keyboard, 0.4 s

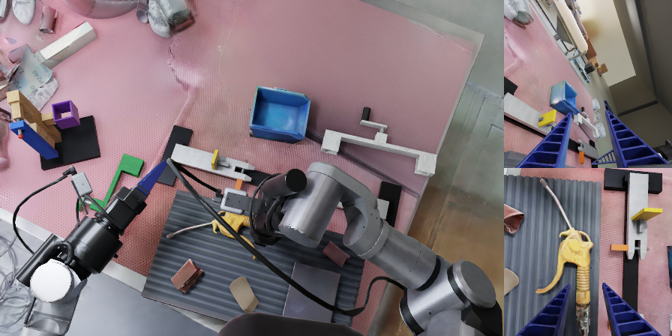R 6 974 221, -38 91 13, 21 -5 98, 44. L -182 890 301, 53 6 84, 38 -91 -18, 47. Camera 1105, 0 95 32, 100 0 0

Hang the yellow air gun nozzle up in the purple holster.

R> f25 s1 x1 L> x1
